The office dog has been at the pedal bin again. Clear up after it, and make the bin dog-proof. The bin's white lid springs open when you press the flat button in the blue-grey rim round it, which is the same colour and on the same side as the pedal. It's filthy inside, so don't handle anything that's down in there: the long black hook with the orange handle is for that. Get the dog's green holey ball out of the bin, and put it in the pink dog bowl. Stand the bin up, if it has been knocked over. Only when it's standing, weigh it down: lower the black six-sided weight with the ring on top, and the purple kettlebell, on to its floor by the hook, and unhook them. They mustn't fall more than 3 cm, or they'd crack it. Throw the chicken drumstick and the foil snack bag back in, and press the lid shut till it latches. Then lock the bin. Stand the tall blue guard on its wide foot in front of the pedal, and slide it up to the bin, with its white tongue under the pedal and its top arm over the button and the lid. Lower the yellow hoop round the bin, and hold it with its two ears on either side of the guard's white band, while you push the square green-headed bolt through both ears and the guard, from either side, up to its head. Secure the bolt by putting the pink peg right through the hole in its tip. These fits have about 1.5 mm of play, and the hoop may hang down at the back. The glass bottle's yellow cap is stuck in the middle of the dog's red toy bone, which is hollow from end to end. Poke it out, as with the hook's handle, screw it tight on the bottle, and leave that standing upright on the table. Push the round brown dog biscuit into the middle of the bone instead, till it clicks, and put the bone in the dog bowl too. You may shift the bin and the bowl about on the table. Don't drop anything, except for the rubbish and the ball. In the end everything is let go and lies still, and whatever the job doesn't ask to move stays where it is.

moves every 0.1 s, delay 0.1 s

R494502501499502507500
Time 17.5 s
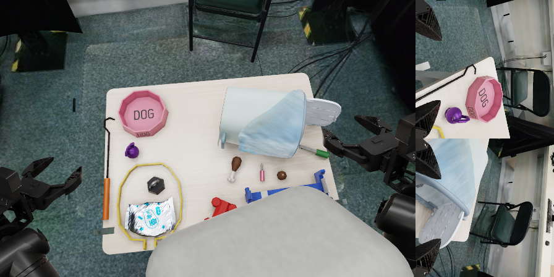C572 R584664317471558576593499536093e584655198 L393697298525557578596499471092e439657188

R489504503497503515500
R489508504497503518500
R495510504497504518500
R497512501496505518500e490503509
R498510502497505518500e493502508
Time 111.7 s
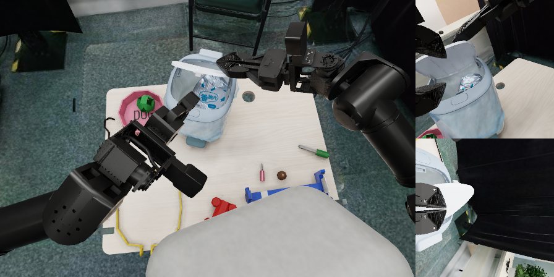C572 R504645347414534537539499592000e612632257 L490644319539562568448576461040e392619233

R492518475e500514481 L488510493486496488500e491496482
R492520479 L489511492486496488500e492497481
R491520481 L489512492486496488500
R491521483 L489513493486496488500
R490521485 L488514493486496488500
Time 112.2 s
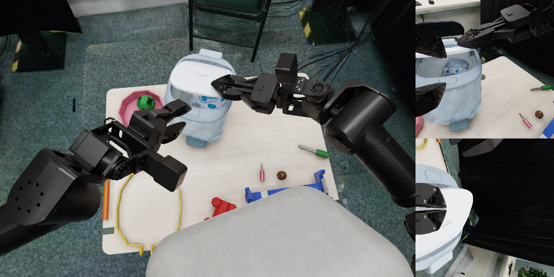C572 R501654337414534537539499592000e612636249 L486650314551567554468573439040e387616225

R491519488 L487515493486496488500
R492517490 L487516493486496489500
R494515493 L487517492486496489500
R495514495 L488518492485496488500
R496513496 L487520491485496488500
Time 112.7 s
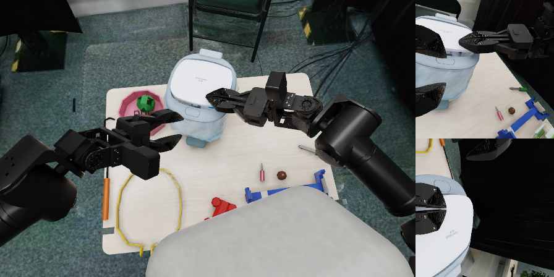C572 R497661332413534536538499592000e612639246 L482657309564565540488560421040e384611217

R496512497 L487521491485496489500
R497510498 L487523490485496489500
R499508499 L487523490485496488500
R500508499 L486526489485496488507
R500507499 L486528489485496488507e504514491
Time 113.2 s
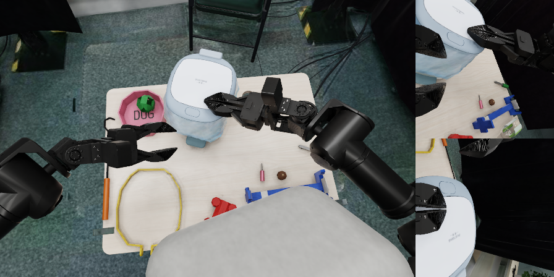C572 R496665332413534537539499592000e611640245 L478666303577557528504539408040e383610213

R499505498 L487532487484496488513e507520491
R499505498e496504498 L487533487484496487510
R500505498 L487534487486497489509
R500505498 L487536486488497491505
R500505498 L490532487490497492500
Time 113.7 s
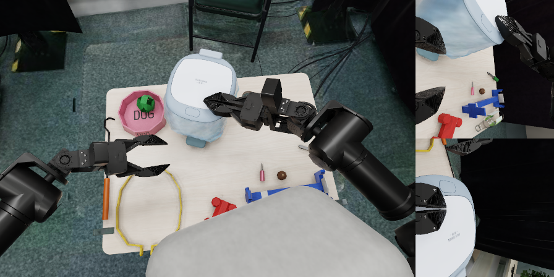C572 R496665332413533537539499592000e610641244 L471681297587545520515514402054e386619209

R500505498 L491528489493498495500
R501505498 L494523492495499497500
R501505498 L495519494497499498500
R501505498 L497515495498499498500
R500505498 L497513495498500498500
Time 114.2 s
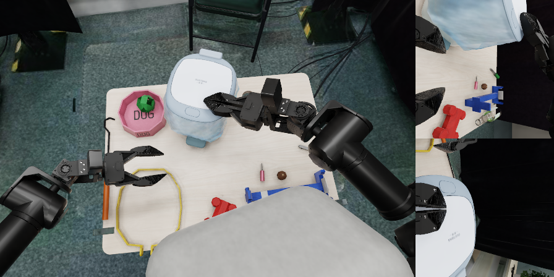C572 R496665332413533537539499592000e610641244 L468691293590540518518504402056e390625208

R500505498 L498511495
R501504498 L498509497498499499500
R501504498 L499506497
R500504498 L499507496
R500504498 L500507496
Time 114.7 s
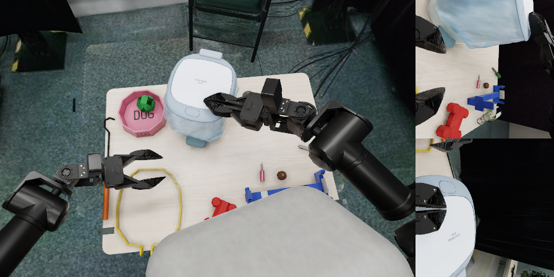C572 R496665332413533537539499592000e610641244 L466696291590539518519502402056e392628208

R500504498 L500507496499500499500
R501504498 L500505497
R501504498 L500504498
R500504498 L501502499
R500504498
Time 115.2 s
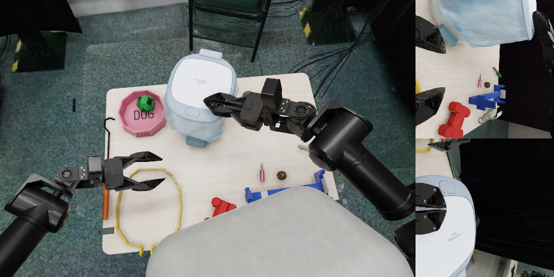C572 R496665332413533537539499592000e610641244 L466698290591538518519501402056e392629207

R500504498
R500504498
R500504498
R501504498
R501504498
R500504498
R500492498
R500481498
R508471495498502497500
R515465491498504494500
R522472484497504491500
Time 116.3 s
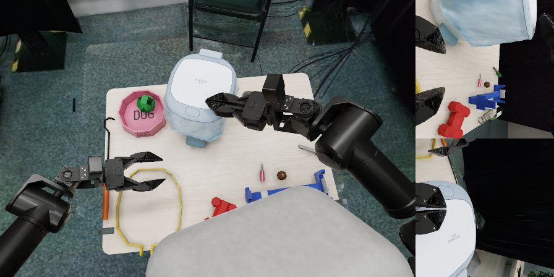C572 R497662330415538536539502592000e611640245 L466698290591538518519501402056e393629207

R525481480496504489500
R521487484497504490500
R520491484499502490500e503496501
R524498480498500489500e505494501
R521498481498500490500
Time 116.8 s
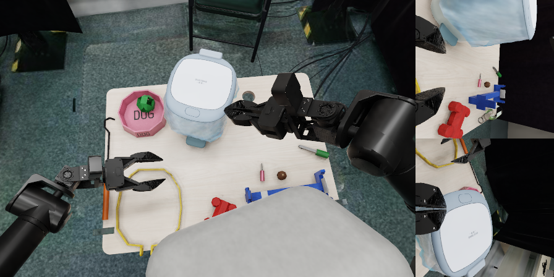C572 R511657319428558537545500589000e617634247 L466698290591538518519501402056e393629207

R522503482499498489500
R523505481499495488500
R521506483499494490500e519473505
R519508482499494490500e520470505
R522514479497493487500
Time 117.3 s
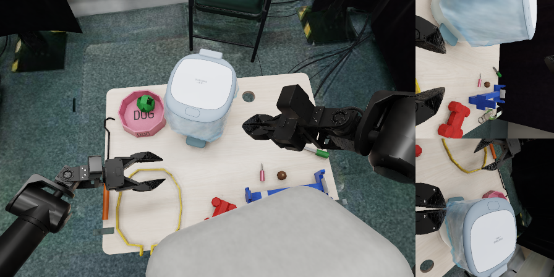C572 R523660310439573531540495592000e623626248 L466698290591538518519501402056e393629207

R518511483498494489500
R517511484499494489500
R521515481498493488500e511475506
R517513483498494490500e510475506
R518515484498494489514
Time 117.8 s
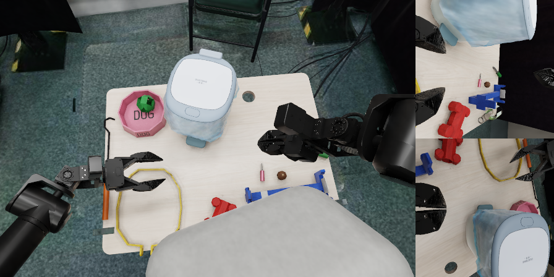C572 R534668301453585522529491595000e628616251 L466698290591538518519501402056e393629207

R519518481498493487509
R516515484498494490507
R514516484498494490524e501487508
R518521483498493488523e499487512
R514515487498494491519
